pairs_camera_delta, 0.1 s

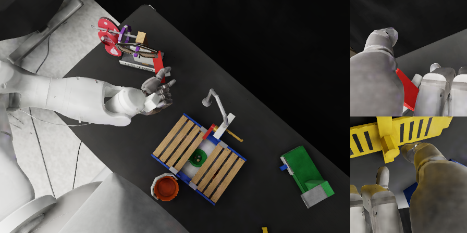R 325 442 872, -27 -2 96, -61 78 -15, 30, tips -44 -79 196, -39 -116 195, -19 -80 96, 0 -82 92, 20 -87 81. L -11 -132 877, 77 -63 13, 19 42 88, 64, tips -51 65 200, -50 139 200, -17 78 100, 1 80 93, 21 83 84. Camera 998, 0 -21 -98

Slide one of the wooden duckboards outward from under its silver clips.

R: position x=+3 y=+0 z=-12 rotation rx=-0.2 ry=+0.0 rz=-0.1 grip=+4 thumb thumb_x=+0 thumb_y=+0 thumb_z=+0 index index_x=+0 index_y=+0 index_z=+0 little little_x=+0 little_y=+0 little_z=+0 | L: position x=+0 y=+0 z=+0 rotation rx=-0.1 ry=+0.0 rz=+0.0 grip=+2 thumb thumb_x=+0 thumb_y=+0 thumb_z=+0 index index_x=+0 index_y=-1 index_z=+0 ring ring_x=+0 ring_y=+0 ring_z=+0
